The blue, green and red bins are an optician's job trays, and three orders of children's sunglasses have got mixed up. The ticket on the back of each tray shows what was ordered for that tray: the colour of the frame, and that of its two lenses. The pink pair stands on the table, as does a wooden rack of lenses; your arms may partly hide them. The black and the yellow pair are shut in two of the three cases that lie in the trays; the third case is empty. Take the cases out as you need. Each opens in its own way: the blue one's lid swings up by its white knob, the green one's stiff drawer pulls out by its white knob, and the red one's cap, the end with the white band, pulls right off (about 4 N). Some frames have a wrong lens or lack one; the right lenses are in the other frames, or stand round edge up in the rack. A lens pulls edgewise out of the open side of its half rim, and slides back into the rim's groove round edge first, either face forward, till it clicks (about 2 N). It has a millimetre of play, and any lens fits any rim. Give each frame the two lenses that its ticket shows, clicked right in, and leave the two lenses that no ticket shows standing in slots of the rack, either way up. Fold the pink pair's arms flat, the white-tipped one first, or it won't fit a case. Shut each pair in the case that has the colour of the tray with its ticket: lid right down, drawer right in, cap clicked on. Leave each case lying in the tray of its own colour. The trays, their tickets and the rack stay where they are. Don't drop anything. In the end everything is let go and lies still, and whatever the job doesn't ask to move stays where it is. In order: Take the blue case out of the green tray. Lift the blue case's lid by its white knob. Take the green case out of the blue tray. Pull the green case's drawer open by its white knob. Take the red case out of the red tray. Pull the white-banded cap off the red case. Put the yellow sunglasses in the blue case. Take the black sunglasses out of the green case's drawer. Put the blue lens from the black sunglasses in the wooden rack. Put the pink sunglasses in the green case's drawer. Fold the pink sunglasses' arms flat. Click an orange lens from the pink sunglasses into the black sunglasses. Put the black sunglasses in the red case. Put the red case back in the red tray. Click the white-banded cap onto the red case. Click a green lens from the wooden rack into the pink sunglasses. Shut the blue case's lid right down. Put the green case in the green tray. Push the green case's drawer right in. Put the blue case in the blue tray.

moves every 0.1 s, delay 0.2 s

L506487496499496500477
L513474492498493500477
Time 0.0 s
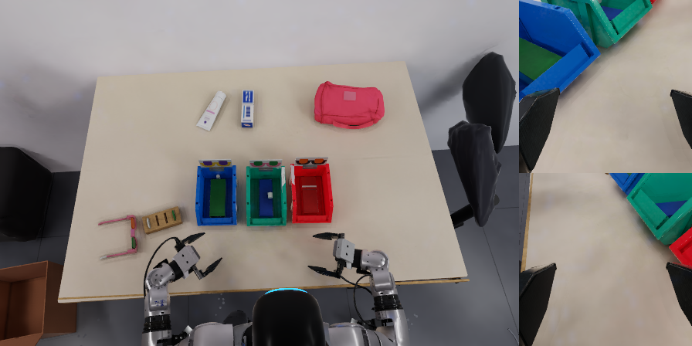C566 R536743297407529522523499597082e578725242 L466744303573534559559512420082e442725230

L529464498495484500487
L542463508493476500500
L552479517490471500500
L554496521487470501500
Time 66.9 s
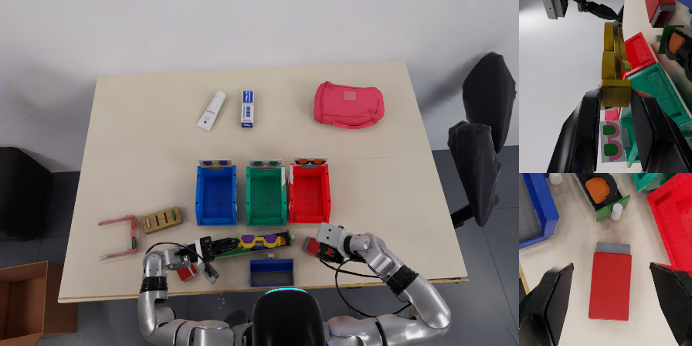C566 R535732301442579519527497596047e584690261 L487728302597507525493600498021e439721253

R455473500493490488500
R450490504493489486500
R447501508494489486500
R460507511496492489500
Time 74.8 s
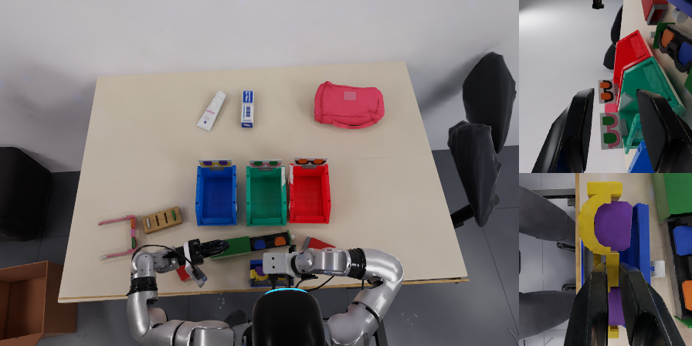C566 R508742283443582498498501600009e572703279 L479728300597507525493600498031e435715252

R500511499
R500510500
R501510500
R500507500
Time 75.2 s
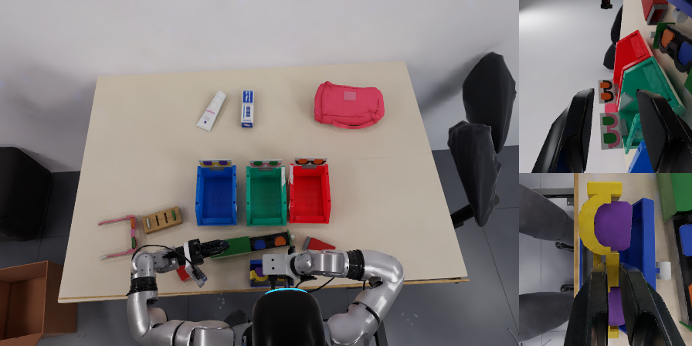C566 R508745283443582498497501600009e572703278 L479728300597507525493600498031e435715252

R500504500
R500503499
R500503498
R500502498
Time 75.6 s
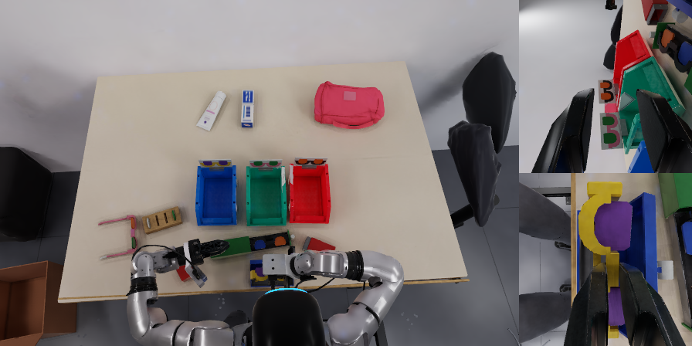C566 R508746283443582498497501600009e572704278 L479728300597507525493600498031e435715252

R500502498
R501502499
hold
hold
hold
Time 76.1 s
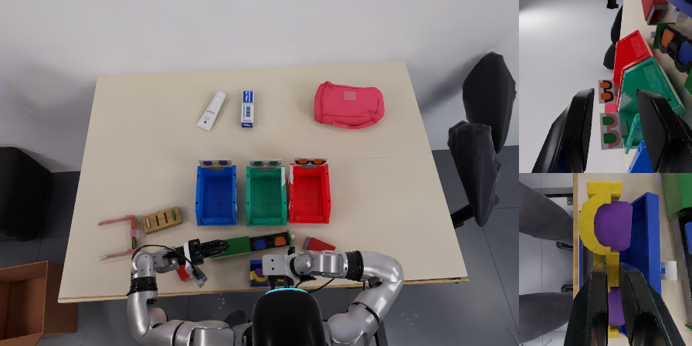C566 R508747283443582497497501600009e572705278 L479728300597507525493600498031e435715252

hold
R501504500
R501507500500500499492
R501509501
R500507501
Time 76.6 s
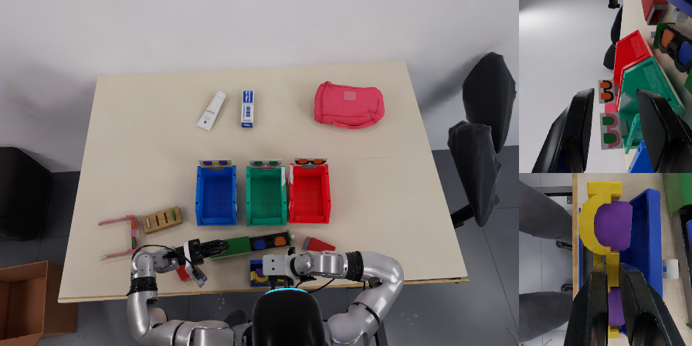C566 R509748283443582497497502600009e572705278 L479728300597507525493600498031e435715252

R502506501500500499492
R504505501500500498492
R505505501500500497492
R504503500
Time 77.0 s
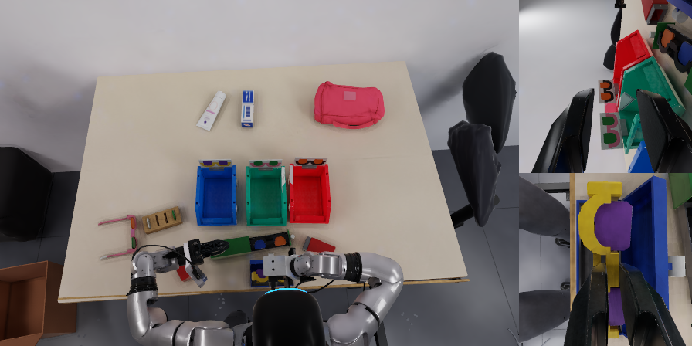C566 R509750283444583497497502600009e572706277 L479728300597507525493600498031e435715252

R502502500
hold
hold
R500503500501500494492
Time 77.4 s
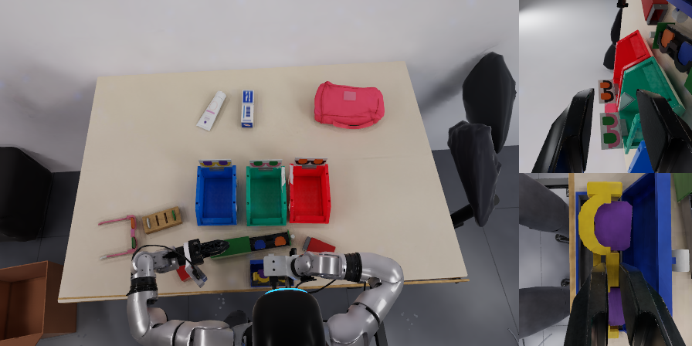C566 R510751283446584497497502600009e571706278 L479728300597507525493600498031e435715252

R500506500501500488492
R500506499499500488492
R502506500499501489492
R502507501500501490492
R500507500500500490492e483493512
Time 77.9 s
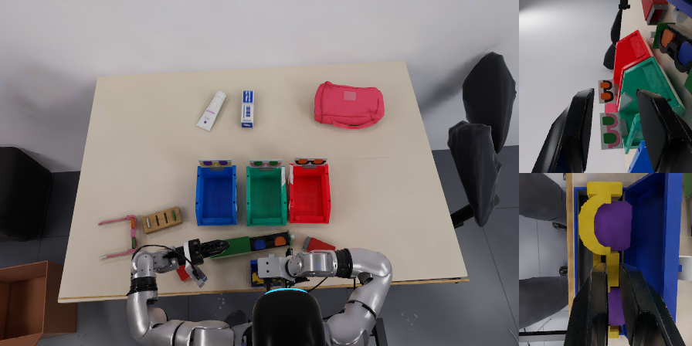C566 R510754283457590498497500600009e566707282 L479728300597507525493600498031e435715252

R500505500499500494492e490491509
R501503498498501497492
R500501497
R500501497
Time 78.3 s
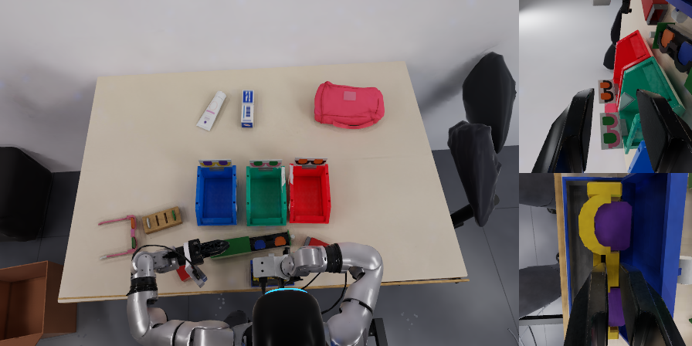C566 R510755284464593500497499600009e561706284 L479728300597507525493600498031e435715252

R500501497
R500501497
R500501497
R500501497
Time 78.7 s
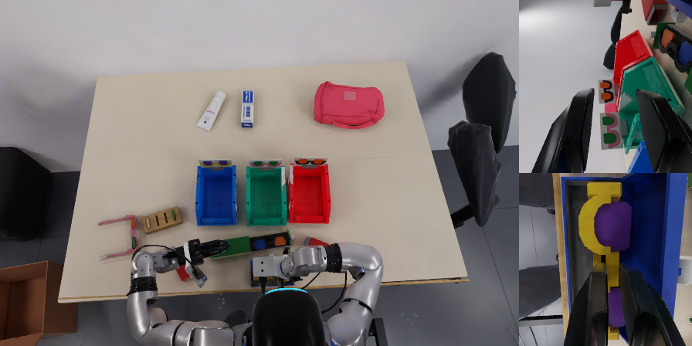C566 R510755284464593500498499600009e561706284 L479728300597507525493600498031e435715252

R500501497
R500501497
R500500498
R500500498
